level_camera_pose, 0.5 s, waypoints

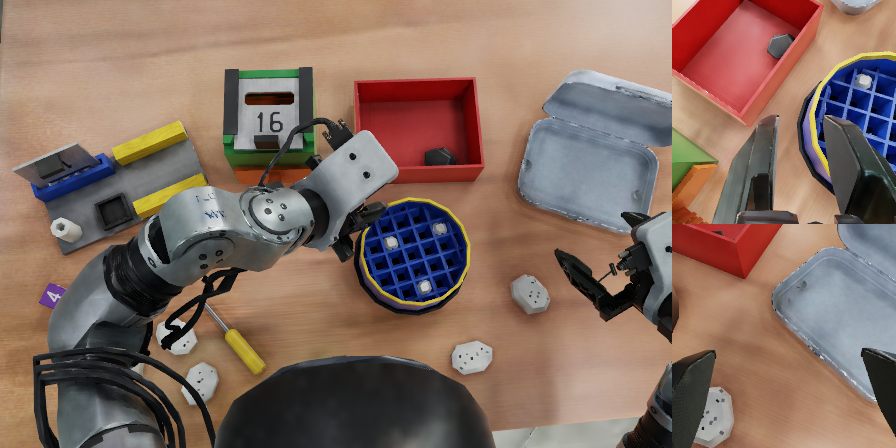R 281 598 139, -38 60 71, 89 2 46, 82. L 38 574 178, 60 70 38, 55 -2 -83, 25. Camera 689, 0 97 25, 100 0 0
R570649285462560571589502546082 L509644295560570538555498417025

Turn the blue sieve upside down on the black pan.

L515645295560574529547497412024
